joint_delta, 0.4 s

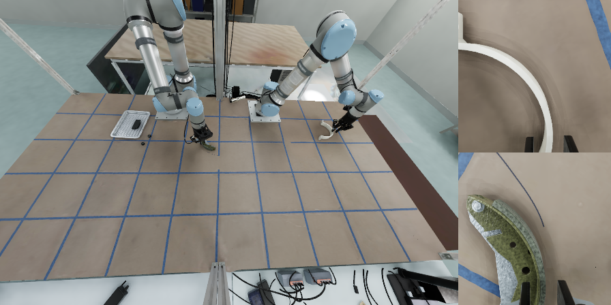R joints 109 -84 130 -137 -90 -14, 351 -113 51, 0 0 -100, 53 -85 0, 24. L joints -11 -111 -111 -48 89 -79, 234 879 50, 0 0 -100, 38 92 0, 26. Camera 866 9 805, -50 7 -86, 3 100 6

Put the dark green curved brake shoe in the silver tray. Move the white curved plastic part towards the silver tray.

R500521508472500500501 L500480494527500501501
